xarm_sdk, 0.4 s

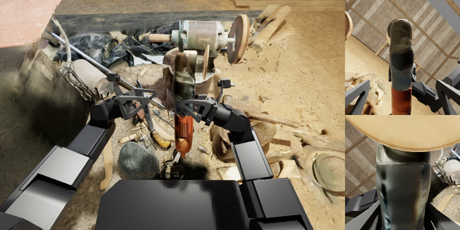R 490 -15 548, 32 94 14, 75 -16 -64, 52. L 505 94 550, 12 -94 31, -76 12 64, 100. Base. Camera 217 24 936, 50 0 -87, 0 -100 1
right.set_servo_cartesian([490.3, -15.0, 548.4, -77.3, -49.3, -28.8])
right.set_gripper_position(441)
left.set_servo_cartesian([504.6, 93.8, 550.5, 63.8, -44.5, 26.1])
left.set_gripper_position(846)
base.move(0.0, 0.0, 0.0)

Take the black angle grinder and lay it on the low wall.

right.set_servo_cartesian([492.2, -14.7, 545.3, -77.3, -48.9, -28.7])
right.set_gripper_position(90)
left.set_servo_cartesian([504.6, 93.7, 550.3, 63.8, -44.5, 26.1])
left.set_gripper_position(844)
